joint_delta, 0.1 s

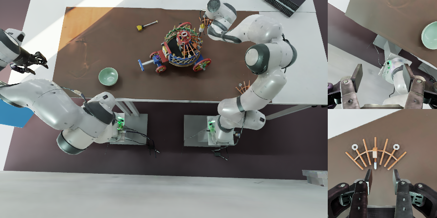R joints -24 23 37 -107 -61 141 79, 724 -317 137, 52 -24 -82, -43 -90 -1, 37. L joints 37 -46 9 -129 5 84 17, 168 651 368, 1 -1 -100, 51 -86 1, 66. Camera -219 11 1142, 25 1 -97, 3 -100 0

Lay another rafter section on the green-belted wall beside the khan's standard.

R543577468574459483517499 L500500500500500500500501
